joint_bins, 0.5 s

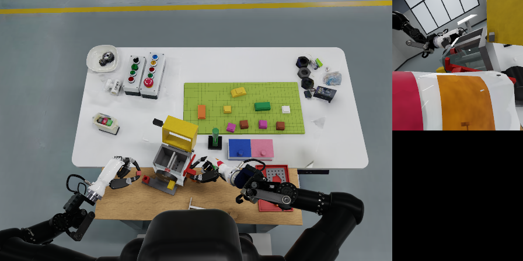R joints 54 -34 15 115 -27 -27 -32, 328 7 167, 0 100 -8, 90 -3 -44, 37, tips -71 109 181, -80 173 201, -69 120 145, -87 120 134, -108 124 127. L joints -32 62 1 -98 50 38 -39, 328 192 150, -2 -98 -17, 100 -4 7, 15, tips -1 144 169, 5 186 182, 17 144 132, 32 153 122, 53 161 116. Camera 19 -29 1207, 41 2 -91, 2 -100 -2

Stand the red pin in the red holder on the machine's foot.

128 128 128 128 128 128 128 114 128 128 128 128 128 128 128 128 128 128 128 128 128 128 128 163 112 90 138 116 111 128 0 128 128 128 128 128 128 128 128 128 128 128 128 128 128 128
